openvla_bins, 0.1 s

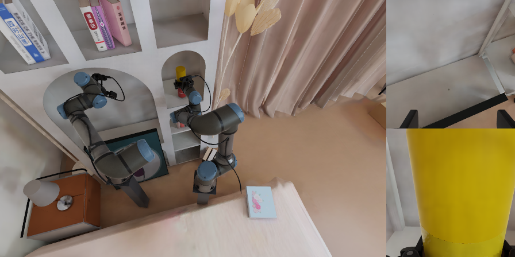R -94 -366 1437, -35 -59 72, 93 -30 21, 70. L -560 -207 1277, 3 13 99, 100 6 -4, 88. Camera 2142, 0 -57 -82

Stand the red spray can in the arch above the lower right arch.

128 129 130 128 128 128 85 128 128 128 128 128 128 255
